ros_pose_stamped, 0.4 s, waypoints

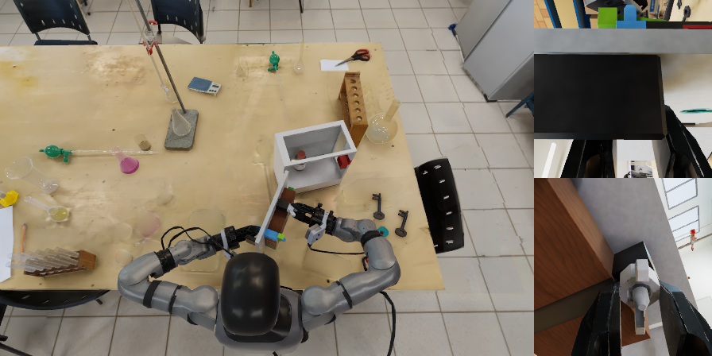R 284 -96 213, 39 92 0, 41 -17 90, 26. L 220 14 210, 32 -95 0, 0 0 -100, 22. Camera -12 -25 1024, 44 1 -90, 0 -100 -1
right_pose: {position: {x: 0.2842, y: -0.0960, z: 0.2130}, orientation: {x: -0.294, y: -0.643, z: -0.707, w: 0.022}}
right_gripper: {position: 0.0256}
left_pose: {position: {x: 0.2196, y: 0.0144, z: 0.2098}, orientation: {x: -0.116, y: 0.698, z: -0.697, w: 0.116}}
left_gripper: {position: 0.0219}

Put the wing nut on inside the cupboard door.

right_pose: {position: {x: 0.2837, y: -0.0953, z: 0.2135}, orientation: {x: -0.294, y: -0.641, z: -0.709, w: 0.020}}
right_gripper: {position: 0.0422}
left_pose: {position: {x: 0.2198, y: 0.0141, z: 0.2097}, orientation: {x: -0.116, y: 0.697, z: -0.698, w: 0.116}}
left_gripper: {position: 0.0098}
